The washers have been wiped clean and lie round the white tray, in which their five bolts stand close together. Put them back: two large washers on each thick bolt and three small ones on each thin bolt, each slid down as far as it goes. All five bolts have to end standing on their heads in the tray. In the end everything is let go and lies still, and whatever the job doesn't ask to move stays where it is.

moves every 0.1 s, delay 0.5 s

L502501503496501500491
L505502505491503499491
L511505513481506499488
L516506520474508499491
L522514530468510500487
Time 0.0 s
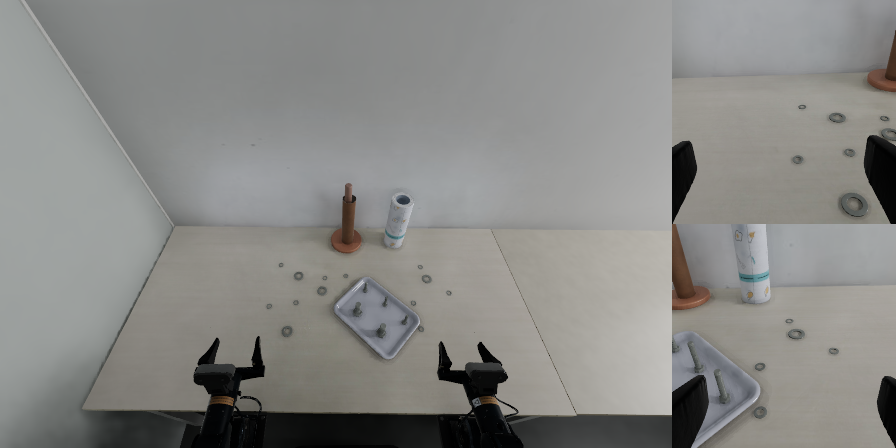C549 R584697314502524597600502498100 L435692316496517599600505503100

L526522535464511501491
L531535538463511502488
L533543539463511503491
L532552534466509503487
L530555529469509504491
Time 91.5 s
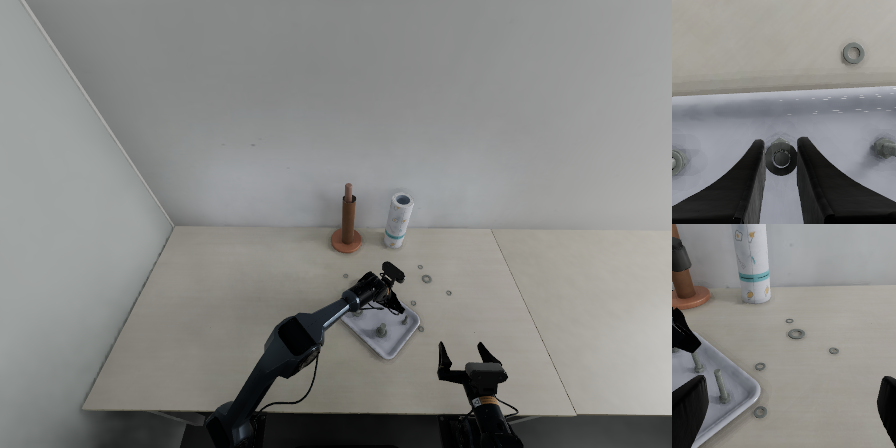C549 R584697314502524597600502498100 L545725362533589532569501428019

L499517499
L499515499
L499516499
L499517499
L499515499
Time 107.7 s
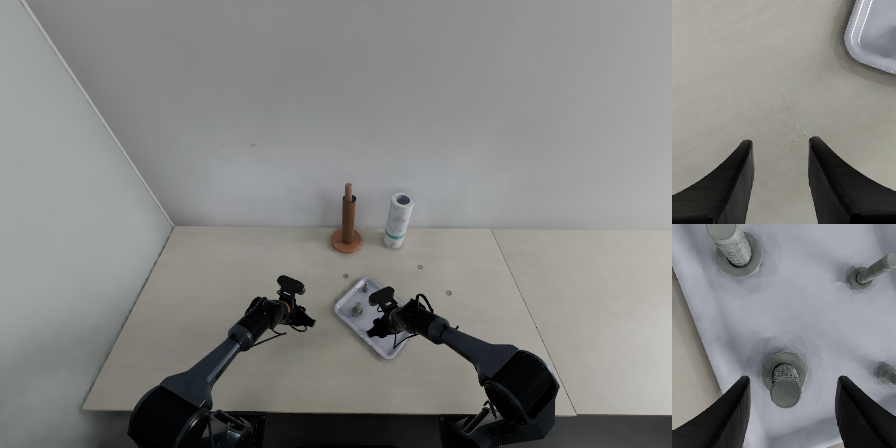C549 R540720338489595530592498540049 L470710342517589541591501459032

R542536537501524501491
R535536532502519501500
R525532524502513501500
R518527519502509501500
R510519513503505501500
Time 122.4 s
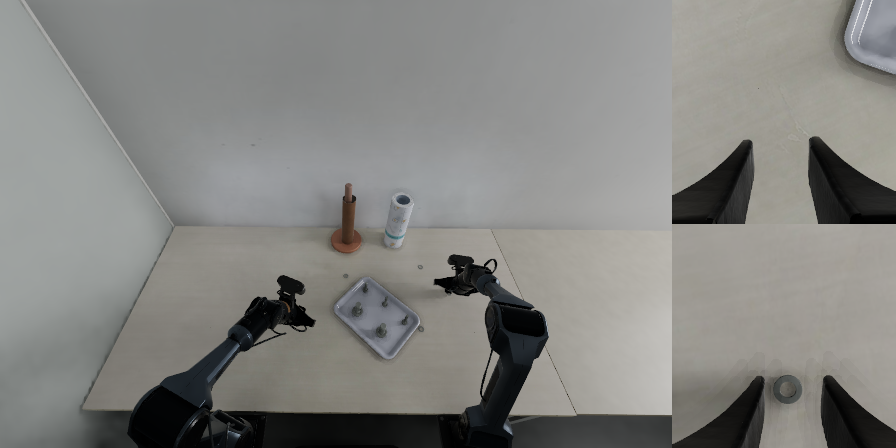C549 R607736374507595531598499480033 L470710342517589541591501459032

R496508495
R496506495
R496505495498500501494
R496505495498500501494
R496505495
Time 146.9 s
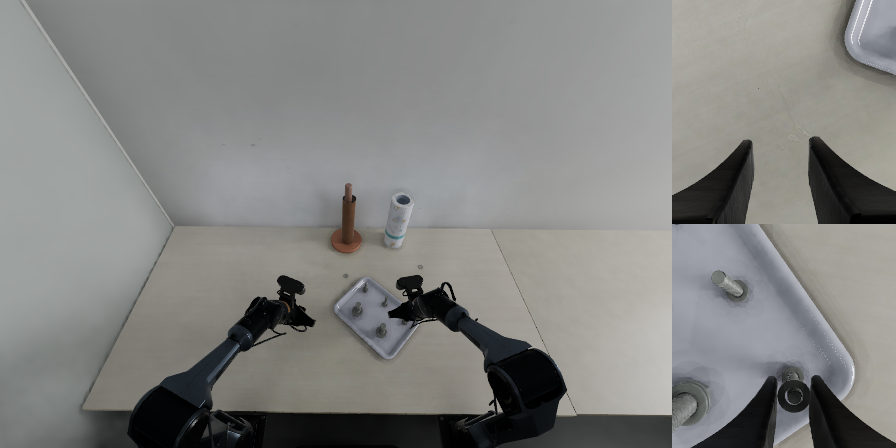C549 R559723346496595532599499517019 L470710342517589541591501459032

R501503498
R501504498
R501504499
R500504500
R500504500
R500505499
R500506499
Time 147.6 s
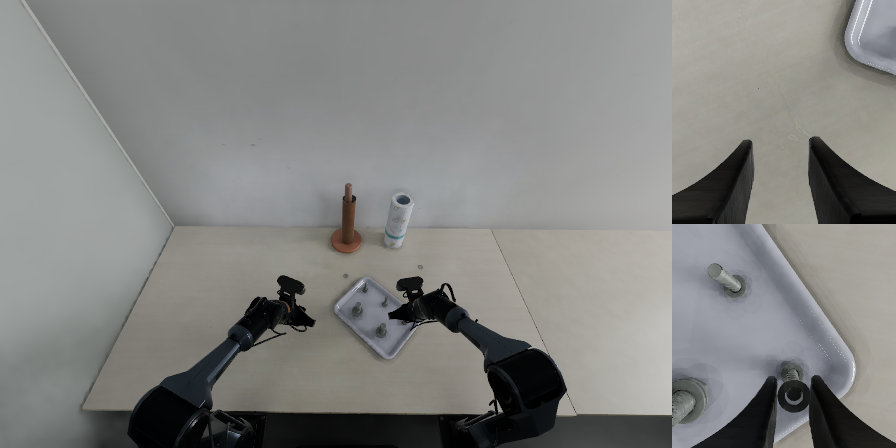C549 R559724346496595531599499517019 L470710342517589541591501459032

R500507500
R500507500
R500507500
R500507500
R500508500
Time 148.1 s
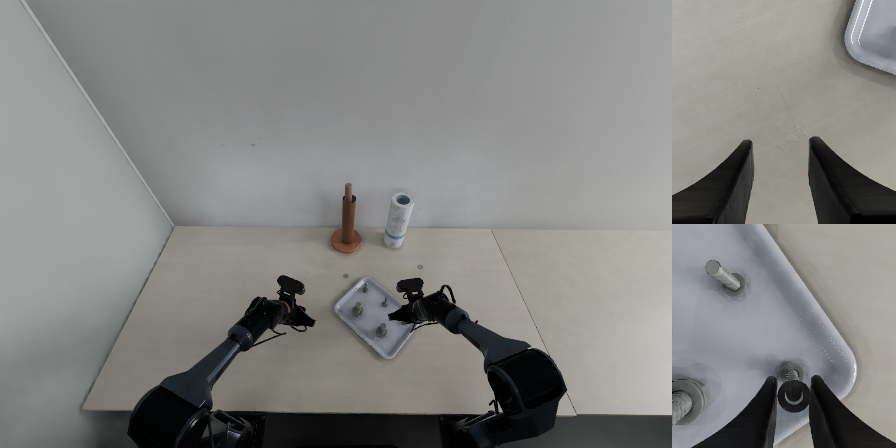C549 R559725346495595532599499517019 L470710342517589541591501459032

R500510500
R500508500
R500509500
R500509500
R500508500
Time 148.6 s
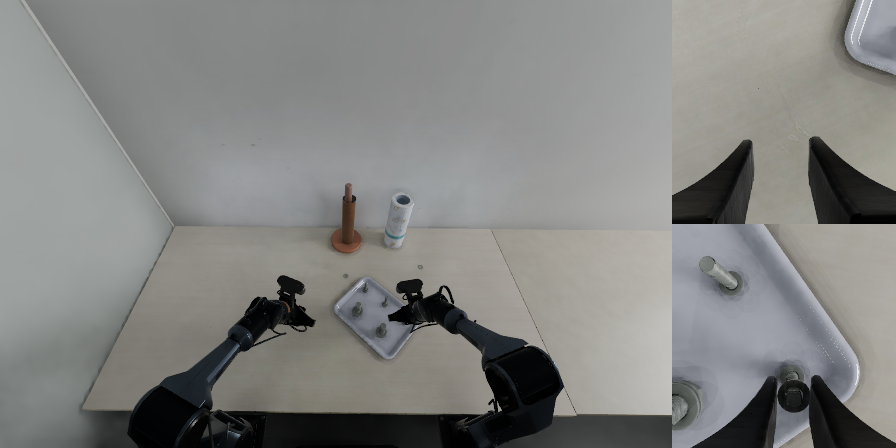C549 R559726346495595532599499517019 L470710342517589541591501459032

R500509499
R500509499
R500508499
R500506500
R500504500
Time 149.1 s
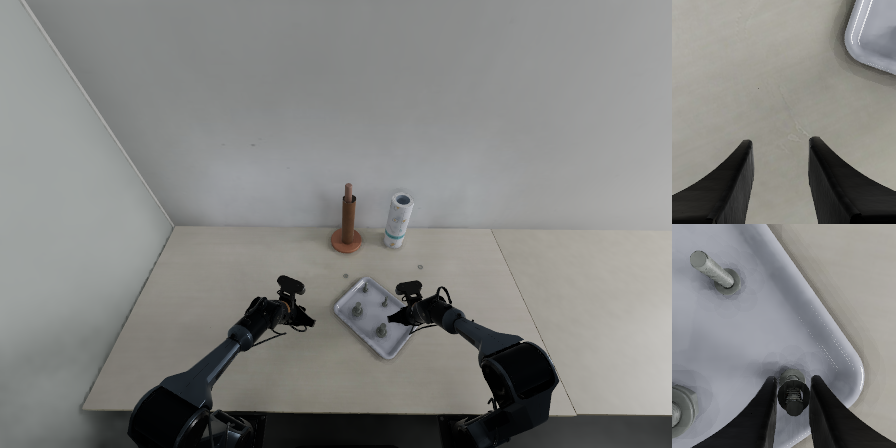C549 R559729346495595532599499517019 L470710342517589541591501459032

R500503500
R500502499
R500502499
hold
hold
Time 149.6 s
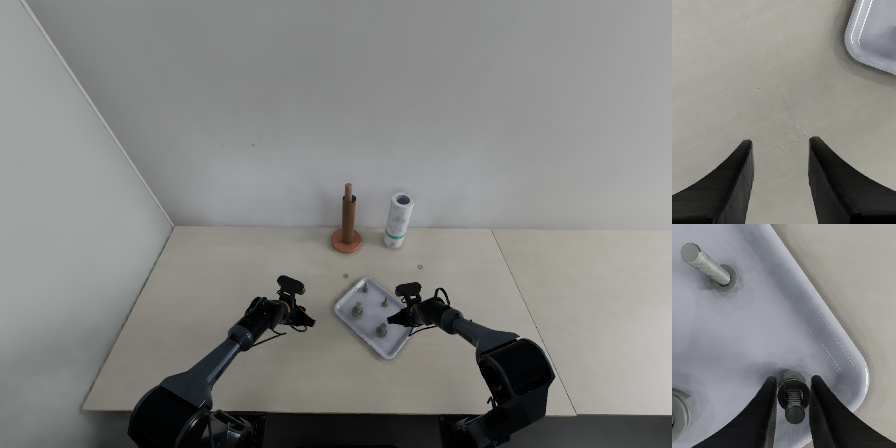C549 R559731346496595532599499517019 L470710342517589541591501459032

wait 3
R500500500500500500515
R500499500500500500515
R500490500500500500509
R500480499
R502458503
R502439508501501500500
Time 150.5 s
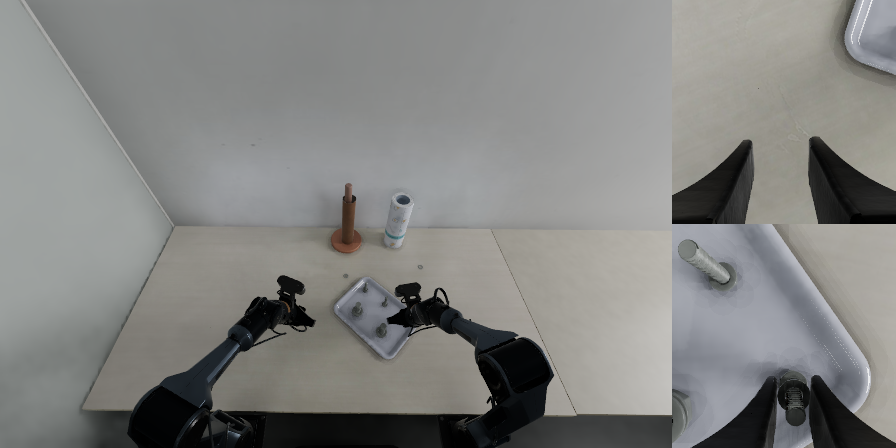C549 R559732346496595532599499517021 L470710342517589541591501459032

R504438529501503500500
R509447546500505501500
R516469563499506501500
R520488570498506501500
R525508571497506501500
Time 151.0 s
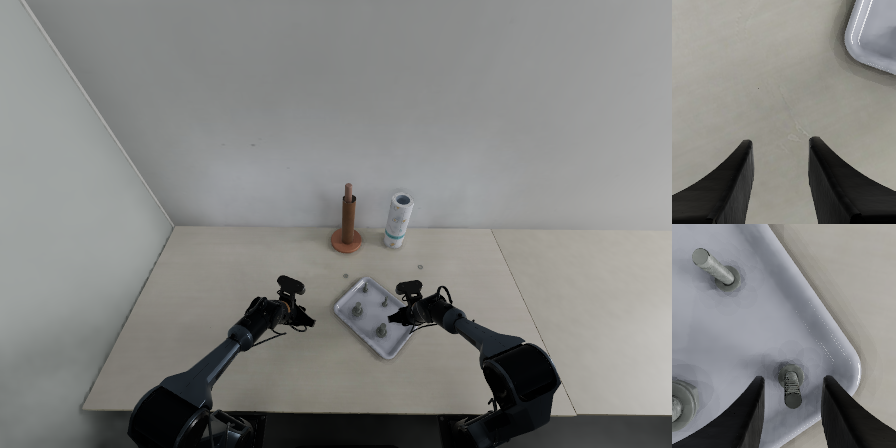C549 R559725346496595532599498517033 L470710342517589541591501459032

R528517569498506501500
R532527564499506501500
R535532560499505501500
R534534550499504501500
R533533542499504501500
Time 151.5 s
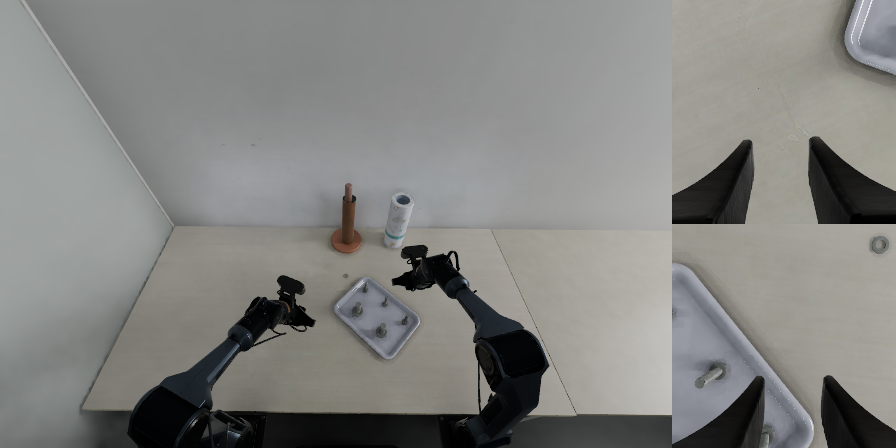C549 R564711369499594533599498510033 L470710342517589541591501459032

R527529531500503501500
R522524523500503502500
R515516515
R510509512
R505500508
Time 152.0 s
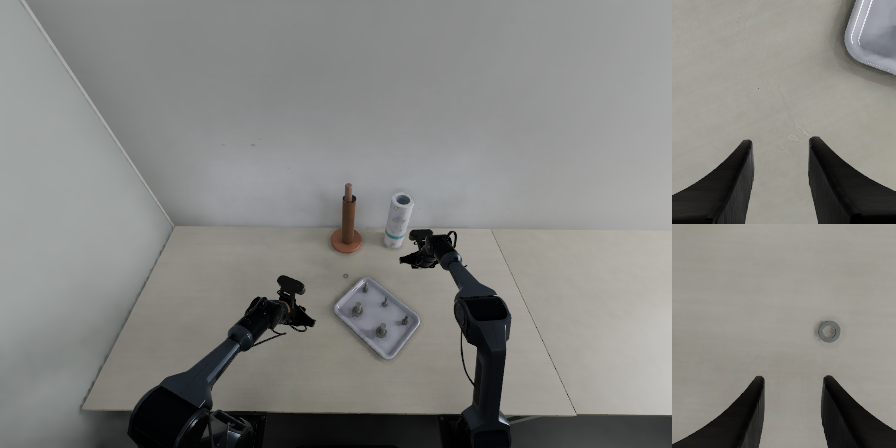C549 R578726395502595531600498502033 L470710342517589541591501459032

R502495506
R501492506
R501492506503500501500
R501492506
R501492505
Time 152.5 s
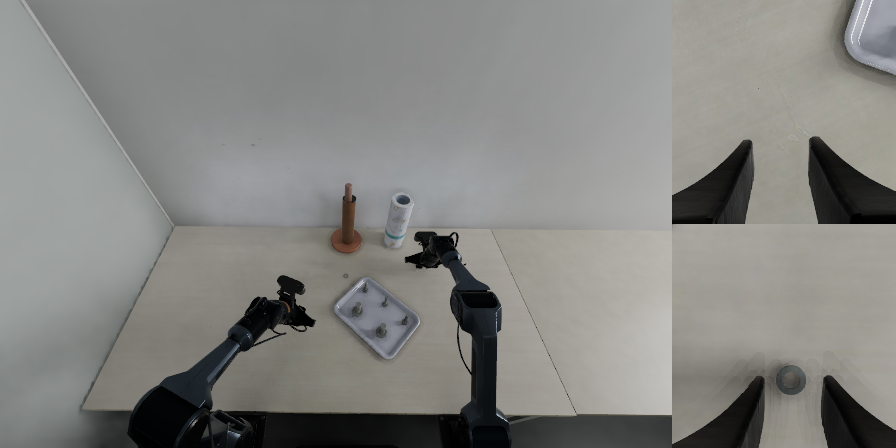C549 R586738401502596529600498499033 L470710342517589541591501459032

R501493504
R501494503
R501495503
R500495502
R500496501
hold
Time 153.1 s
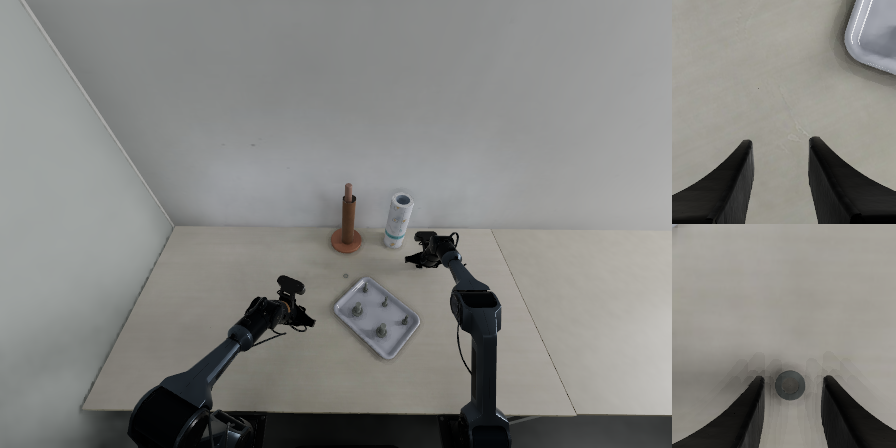C549 R586738402501596530600499499033 L470710342517589541591501459032

hold
hold
hold
R499506498
R498511496
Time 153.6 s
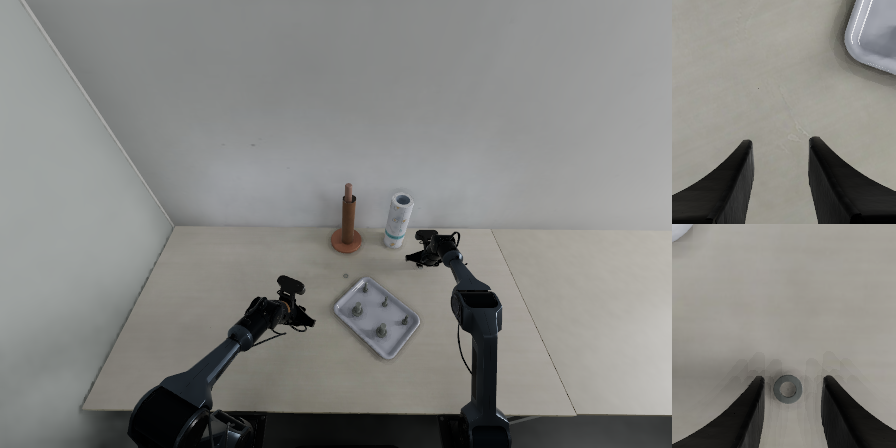C549 R586736403501595531600499499033 L470710342517589541591501459032

R498514496
R497517495
R497515495
R497514496
R497512496
R497510496
R497510495498500500493
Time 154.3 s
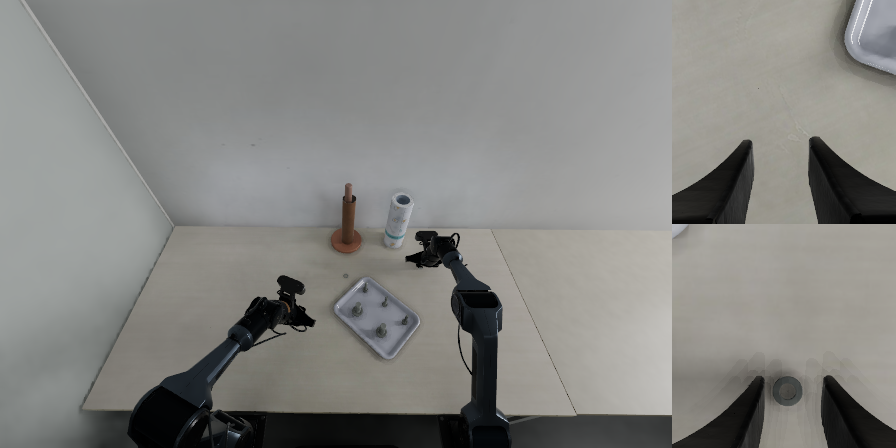C549 R586738402501595532600499499033 L470710342517589541591501459032

R497510495498500500493
R497510495
R497509496
R497507497
R497506498
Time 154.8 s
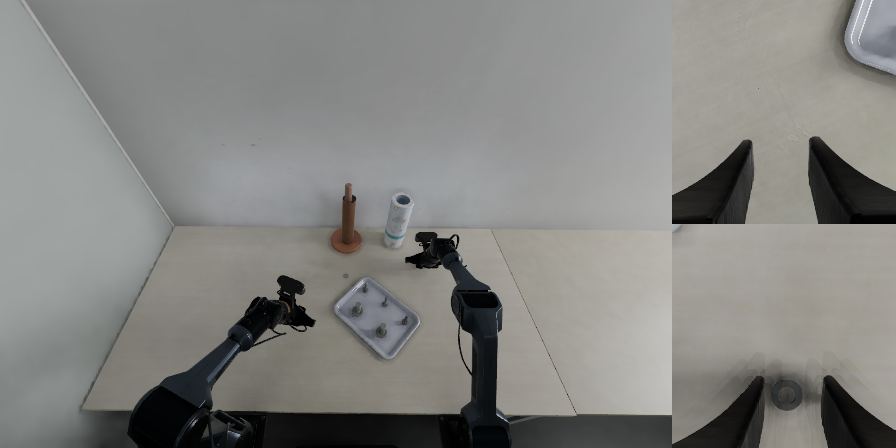C549 R586739403501594533600499499032 L470710342517589541591501459032

R499503498499500500489
R500501499499500500489
R500501498499500500494
R500500498
R497492497
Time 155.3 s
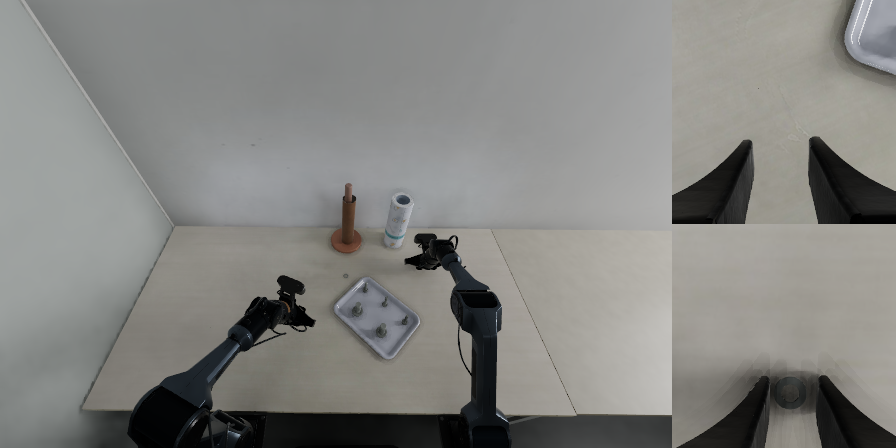C549 R586741402501595532600499499027 L470710342517589541591501459032

R495484496
R481470488499498500500
R469458482499496500500
R456452473499493500500
R450453466499492499500
R449460458499492499500
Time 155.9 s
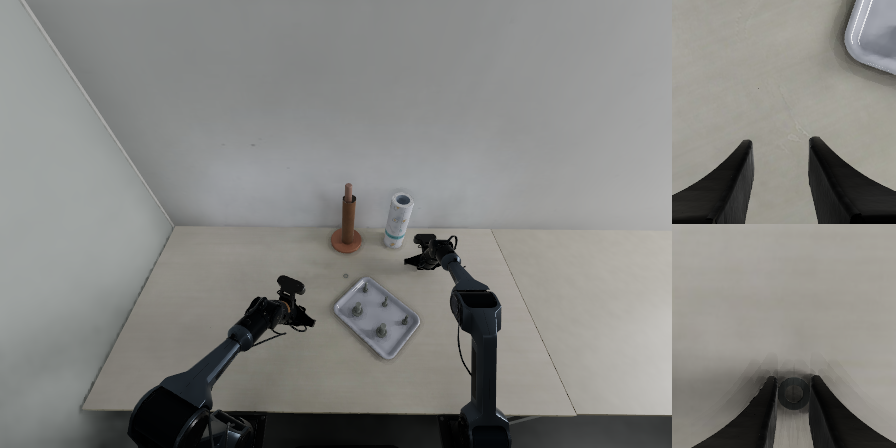C549 R585740402501595532600499499018 L470710342517589541591501459032

R450465453500492499500
R454473449500492499500
R457478448500492499500
R464487453501492499500
R469493458502493499500
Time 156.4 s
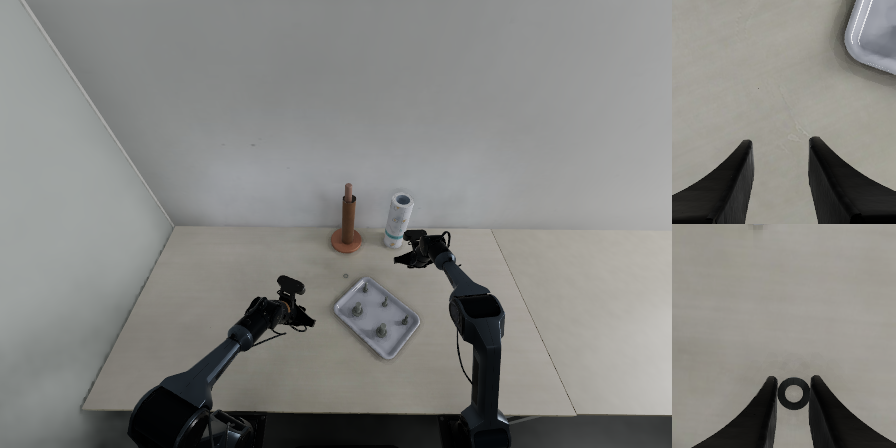C549 R569725393498595532600500506018 L470710342517589541591501459032

R478503468502495499500
R485509477502496499500
R493510489502497500500
R498508496503498500500
hold
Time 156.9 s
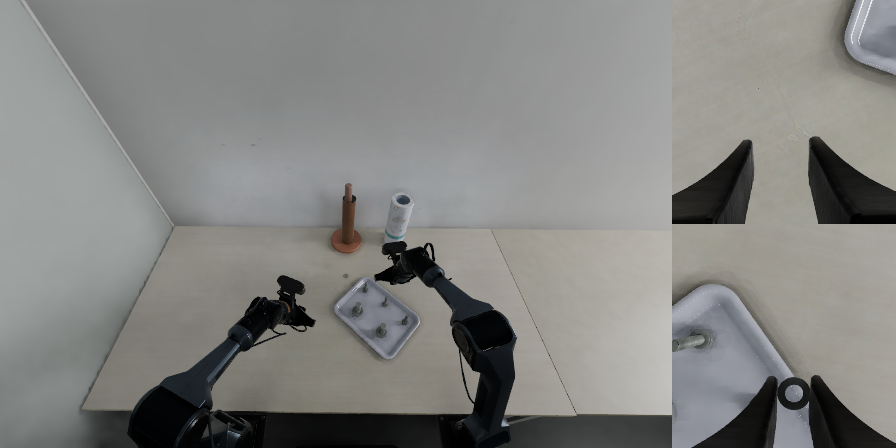C549 R549717372494596529598500519018 L470710342517589541591501459032

R500497502
R500495503
R501494503
R501494503
R501494502
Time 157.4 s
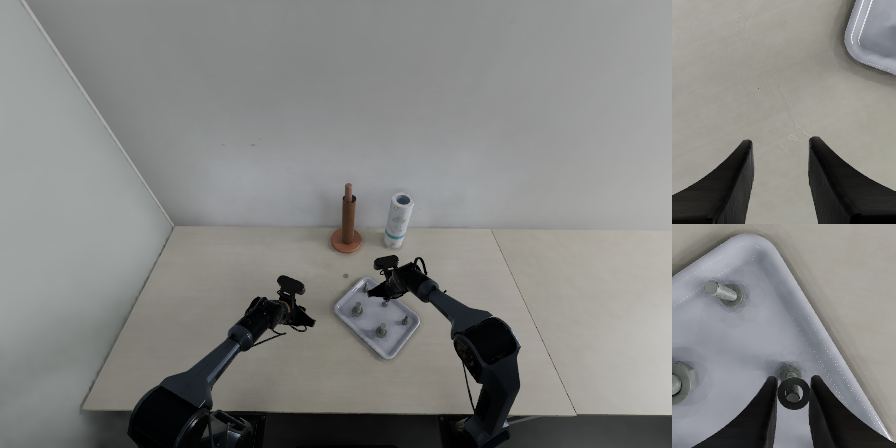C549 R544722363493596529597500523018 L470710342517589541591501459032

R500495502
R500497502
hold
hold
R499501498
R499503496
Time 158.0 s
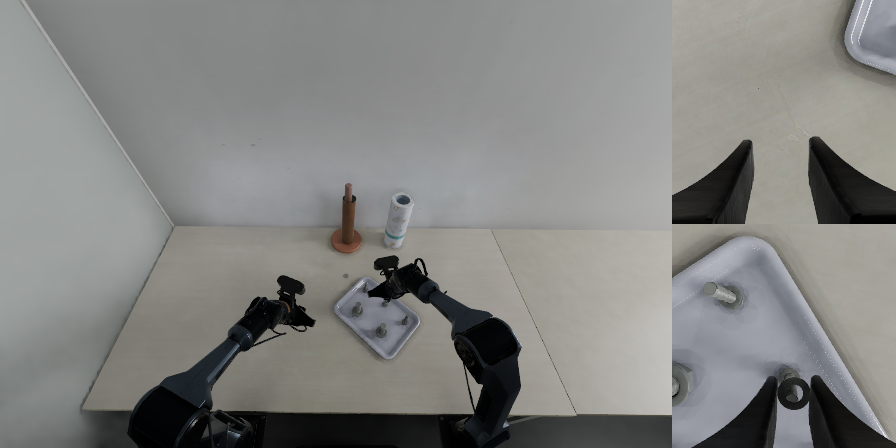C549 R544722364493595530597499523018 L470710342517589541591501459032

R500504495
R500506494
R501505495
R501504497
R501502498
R501502498
R501502498
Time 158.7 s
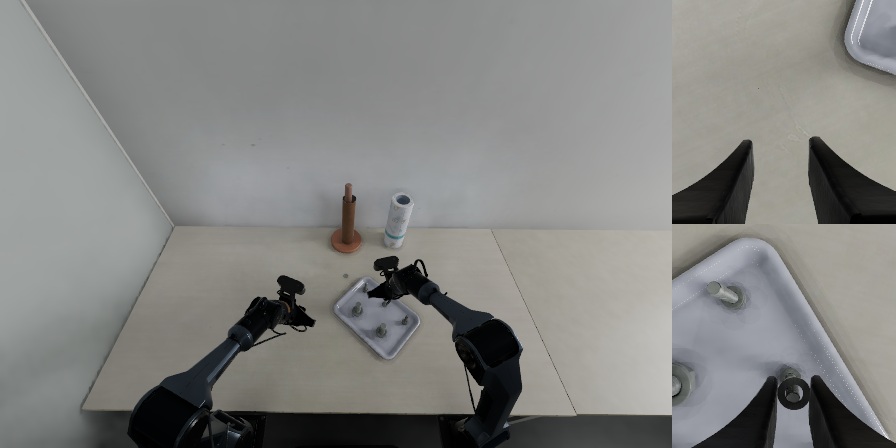C549 R544722363493595532597499524018 L470710342517589541591501459032

R501502498
R501502499
hold
hold
hold
hold
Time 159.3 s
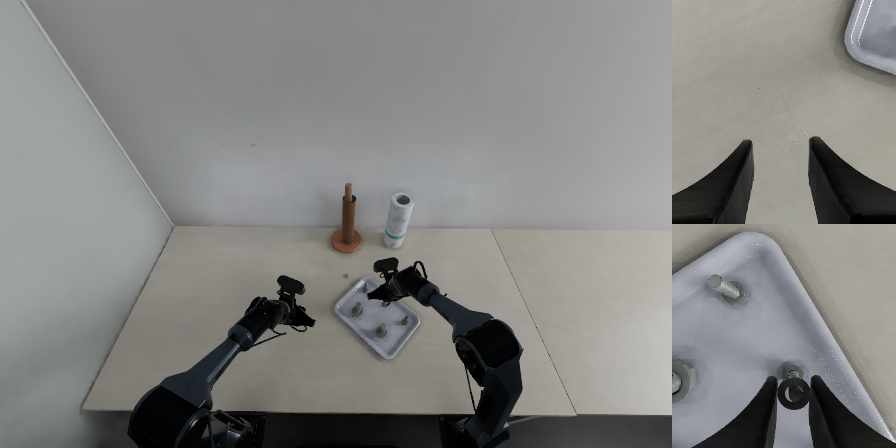C549 R544723362493595531597499524018 L470710342517589541591501459032

R502501500
R502501500
R502502500
R502501501
R502500501
R502500501
R502500501
R502500501
hold
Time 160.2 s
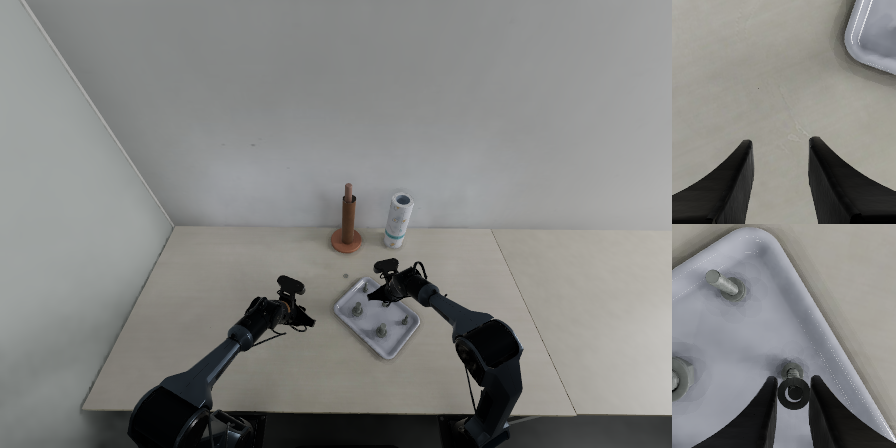C549 R544723362493595531597499524018 L470710342517589541591501459032

hold
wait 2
R498500500
R497500499
R497500499
R497501499
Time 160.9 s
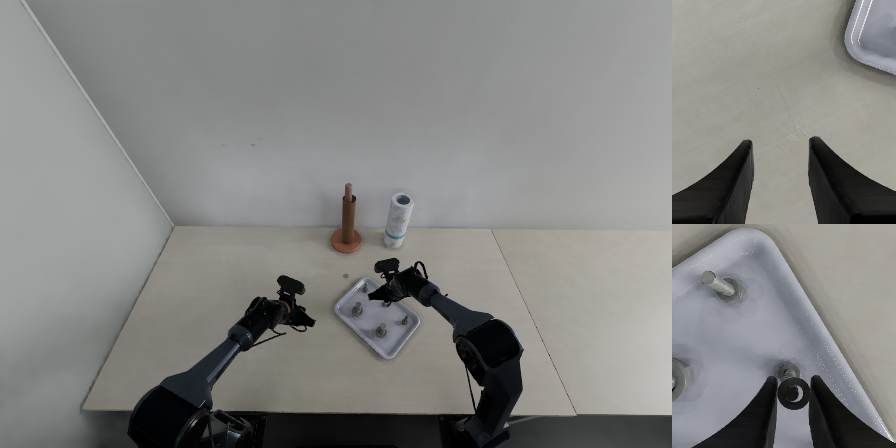C549 R544723362494595531597499523018 L470710342517589541591501459032

R497501499
R497500499
R497500499
R497501499
R497501499
R498500499
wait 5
R502500501
R503500501
R503500501
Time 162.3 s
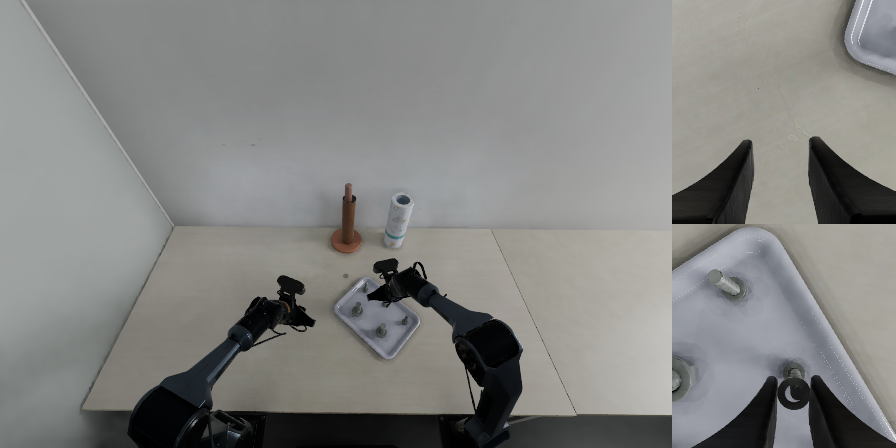C549 R544723362493595531597499524018 L470710342517589541591501459032

R503500502
R503500502
R503500501
R503500501
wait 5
R498500499
R497500499
R497501499
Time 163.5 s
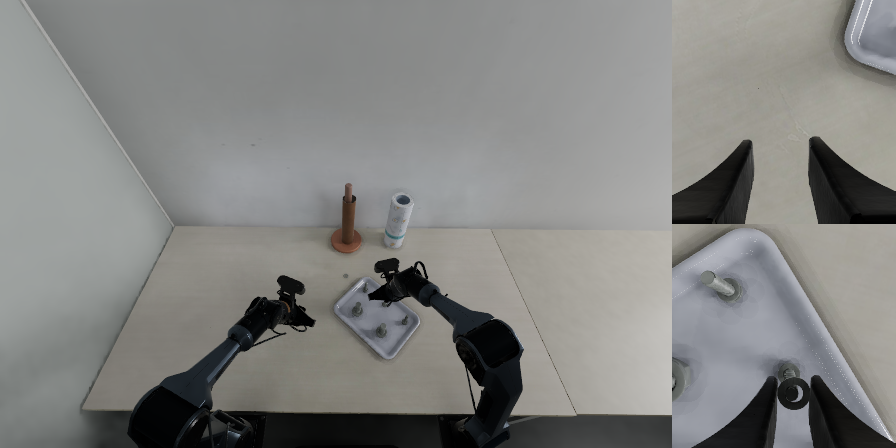C549 R544723362494595531597499524018 L470710342517589541591501459032

R496501498
R497500499
R497500498
R497501498
R497501498
R498500499
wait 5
R501500500
R502500501
R503500501
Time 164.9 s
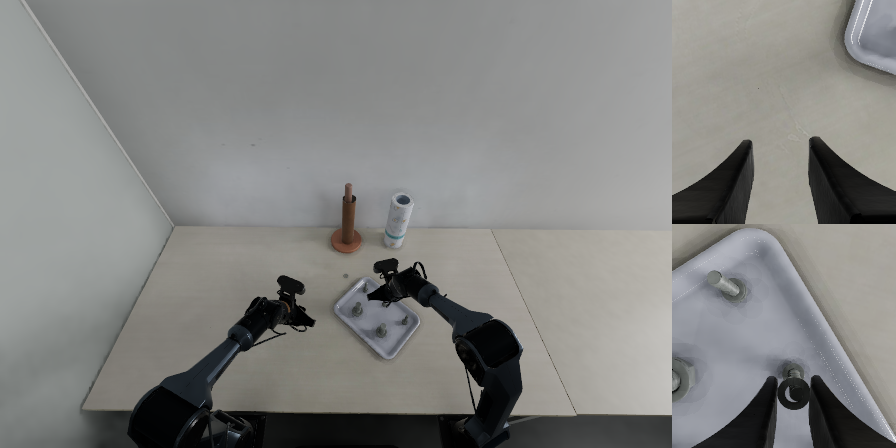C549 R544723362493595531597499524018 L470710342517589541591501459032

R503500501
R503500501
R503500501
R503500501
R502501501
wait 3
R501502498
R501504497
R501505497
R500504499
R500503500
R500505499
R500506499
